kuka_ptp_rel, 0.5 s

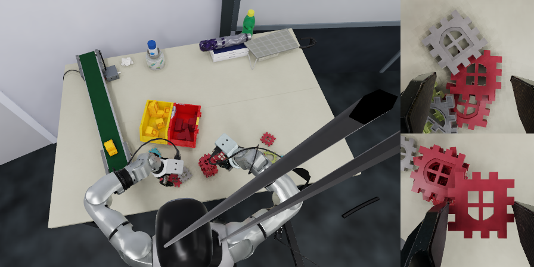R joints -63 -77 34 -13 90 72 4, 299 -141 119, 42 38 -82, 67 -74 0, 52. L joints -87 55 -84 -7 -38 33 -50, 267 46 47, -6 -43 -90, -99 17 -1, 63. Camera -29 -40 1004, 44 -3 -90, -9 -100 -1

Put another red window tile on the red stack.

R: PTP_REL {A1 -2.37, A2 10.49, A3 3.54, A4 2.27, A5 3.27, A6 -0.33, A7 -10.16}
R: GRIP(28.6)
L: PTP_REL {A1 0.10, A2 0.14, A3 -0.04, A4 0.06, A5 -0.02, A6 -0.28, A7 -0.04}
L: GRIP(63.4)
